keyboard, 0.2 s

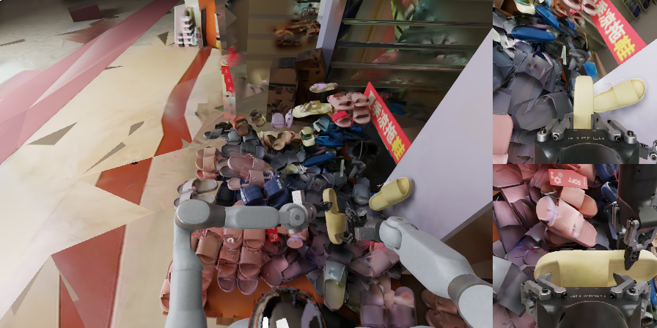R 407 905 511, -25 79 57, -4 -59 80, 101. L 382 882 602, 71 47 53, 68 -65 -33, 26. Camera 1263, 1 72 69, 100 -1 0

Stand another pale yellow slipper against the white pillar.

R> a1 f4 w3 x40 L> x26
